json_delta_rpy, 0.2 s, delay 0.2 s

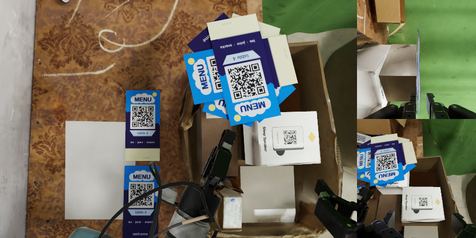R 379 -282 429, 49 1 -87, -3 -100 -2, 88. L 459 -120 310, 91 -42 0, 1 0 100, 19. Camera 444 1 859, 9 -4 -99, 0 -100 4

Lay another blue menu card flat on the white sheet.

{"left": {"position": {"x": 6.2, "y": -2.4, "z": -1.2}, "rotation": {"roll": 0.1, "pitch": -0.1, "yaw": 0.1}}}
